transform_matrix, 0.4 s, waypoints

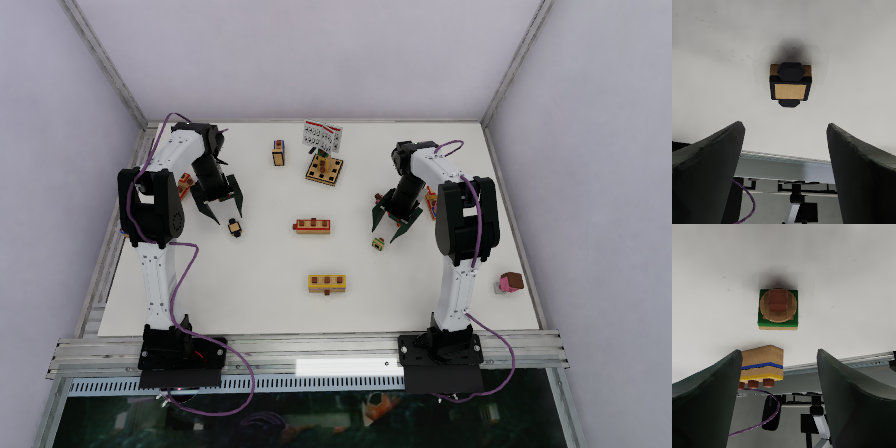R 297 -191 63, -22 21 -95, -61 -80 -3, 53. L 355 235 56, -23 -9 -97, 41 -91 -1, 59. Camera -154 -36 928, 48 -3 -88, -2 -100 2
right matrix: 0.764 -0.606 -0.223 0.297 -0.570 -0.795 0.206 -0.191 -0.302 -0.030 -0.953 0.063; gripper: 0.053
left matrix: 0.881 0.412 -0.232 0.355 0.402 -0.911 -0.093 0.235 -0.250 -0.011 -0.968 0.056; gripper: 0.059

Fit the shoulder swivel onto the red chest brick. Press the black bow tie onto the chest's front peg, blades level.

right matrix: 0.762 -0.614 -0.206 0.302 -0.590 -0.790 0.170 -0.195 -0.266 -0.008 -0.964 0.063; gripper: 0.054
left matrix: 0.878 0.415 -0.237 0.354 0.403 -0.910 -0.100 0.233 -0.257 -0.008 -0.966 0.055; gripper: 0.058
